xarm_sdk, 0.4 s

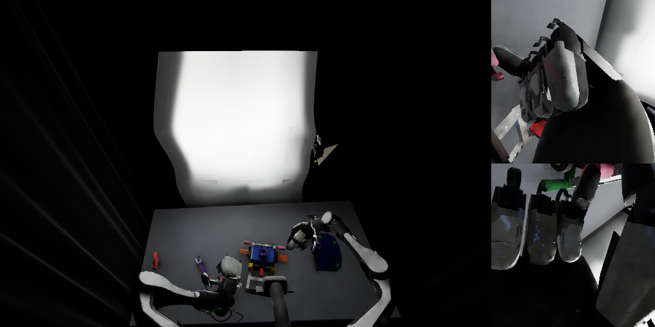R 428 -149 145, -39 91 -14, -46 -6 88, 23, tips 30 100 75, 33 50 79, 25 75 10, 40 75 -2, 55 74 -17. L 333 145 59, -5 -18 -98, 97 -25 0, 6, tips 36 -89 66, 34 -55 68, 16 -73 11, 31 -72 -3, 44 -72 -18. Camera -56 55 1193, 70 -2 -71, -4 -100 -2
right.set_servo_cartesian([427.5, -148.8, 145.3, 99.2, 26.5, -152.7])
right.set_gripper_position(209)
right.move_thumb(30.3, 100.3, 74.8)
right.move_index(32.9, 50.1, 79.3)
right.move_middle(24.8, 74.8, 9.9)
right.move_ring(40.1, 74.7, -1.6)
right.move_little(55.1, 74.2, -17.5)
left.set_servo_cartesian([333.3, 145.0, 59.2, -179.9, 11.0, 75.8])
left.set_gripper_position(57)
left.move_thumb(35.7, -89.4, 66.0)
left.move_index(34.2, -55.4, 67.5)
left.move_middle(16.2, -72.7, 10.9)
left.move_ring(30.5, -72.4, -3.5)
left.move_little(43.9, -71.9, -17.8)

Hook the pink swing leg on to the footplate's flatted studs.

right.set_servo_cartesian([362.9, -160.2, 142.5, 90.5, 24.7, -165.2])
right.set_gripper_position(260)
right.move_thumb(30.4, 99.8, 74.7)
right.move_index(32.9, 50.3, 79.3)
left.set_servo_cartesian([337.8, 114.0, 92.2, -181.3, 23.9, 73.8])
left.set_gripper_position(0)
left.move_thumb(35.7, -89.5, 66.1)
